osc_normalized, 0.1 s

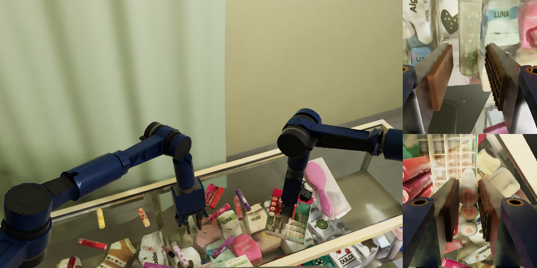R 508 -199 96, -2 1 -100, -94 34 2, 16. L 529 59 22, 2 -6 -100, 33 -94 6, 27. Camera -120 30 936, 76 0 -65, -1 -100 -2

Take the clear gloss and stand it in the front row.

[-0.002, 0.000, -0.010, 0.000, 0.000, 0.000, 0.75, -0.001, 0.000, -0.002, 0.000, 0.000, 0.000, 0.26]
